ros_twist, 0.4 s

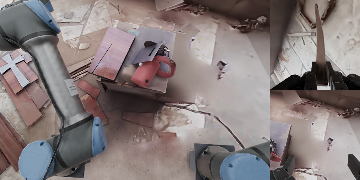R 373 -358 639, 50 2 -86, 3 -100 -1, 87. L 888 724 198, 45 63 -63, -61 -31 -73, 19. Camera 74 -4 959, 29 5 -96, 6 -100 -4

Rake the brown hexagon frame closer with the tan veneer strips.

right_twist: {linear: {x: 0.000, y: 0.000, z: 0.000}, angular: {x: 0.00, y: 0.00, z: 0.00}}
right_gripper: {position: 0.088}
left_twist: {linear: {x: 0.007, y: 0.001, z: -0.003}, angular: {x: 0.01, y: -0.01, z: 0.00}}
left_gripper: {position: 0.000}
